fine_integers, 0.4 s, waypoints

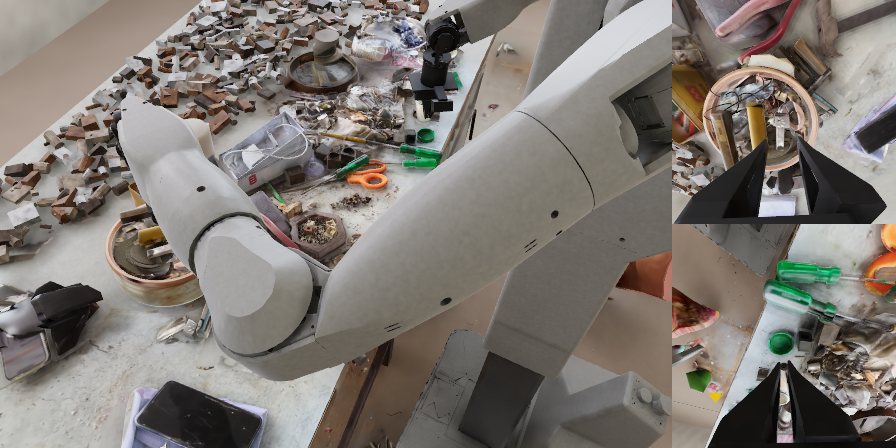R 392 -319 77, 1 0 -100, 82 57 1, 8. L 621 300 168, -2 -3 -100, -81 59 0, 38. Camera 52 754 904, 32 -59 -74, -88 -48 0
39192,-31936,7719,14508,27740,106,849,62128,30033,16817,14022,-27748,313,3751

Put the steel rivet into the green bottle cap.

38951,-32508,6100,14613,27771,30,0,62150,30036,16840,14026,-27752,316,3817
